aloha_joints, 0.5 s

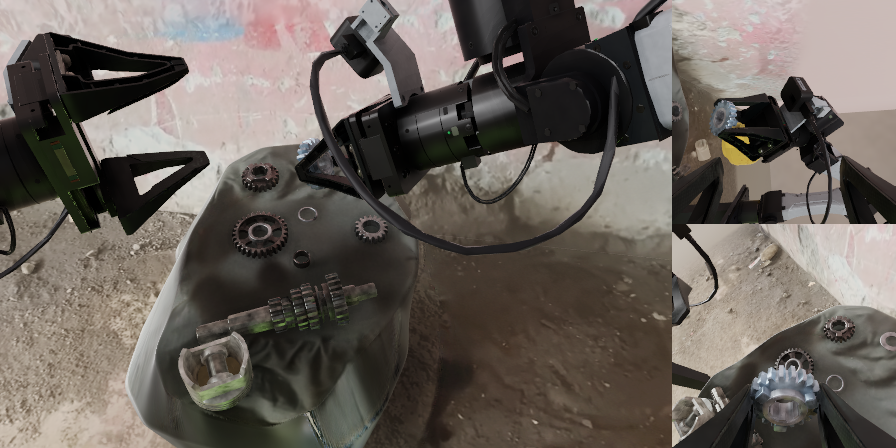R joints 30 94 47 6 -34 -3, 309 -20 119, 26 81 -53, 82 -48 -32, 44. L joints -20 83 16 68 44 -87, 271 85 189, 44 -90 0, -6 -2 100, 81. Camera -22 -17 408, 66 -3 -75, -2 -100 2
[-0.357, 1.446, 0.274, 1.179, 0.762, -1.517, 0.82, 0.530, 1.633, 0.827, 0.111, -0.599, -0.057, 0.45]

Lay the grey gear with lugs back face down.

[-0.418, 1.453, 0.284, 1.183, 0.869, -1.521, 0.82, 0.533, 1.584, 0.501, 1.038, -0.945, -0.063, 0.00]
